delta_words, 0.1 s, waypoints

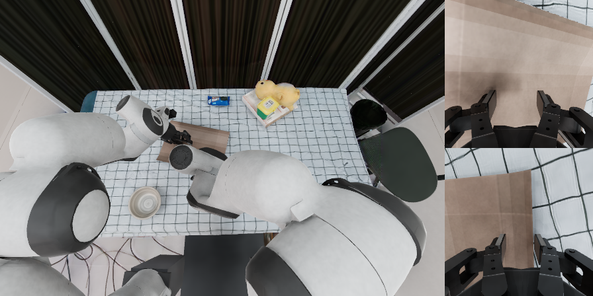R -93 808 243, 6 97 22, -28 22 -93, 36. L -176 808 355, 46 89 -5, 88 -46 -7, 50. Camera 842, 0 93 38, 100 0 0

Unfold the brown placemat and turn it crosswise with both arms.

R right 2 up 12 away 20 tipnear 1 close 1 L right 1 down 12 away 2 cw 1
